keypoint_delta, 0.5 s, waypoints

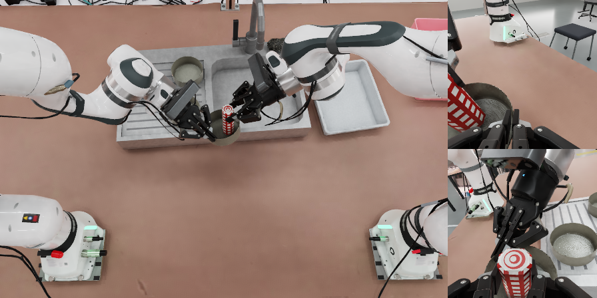R 8 799 422, -81 52 -25, -17 20 96, 38. L -43 843 365, 71 52 -48, -56 0 -83, 7. Camera 1037, -1 93 36, 100 1 0

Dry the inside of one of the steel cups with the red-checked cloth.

R498498503491507539504491465 L500500500503500506496500495
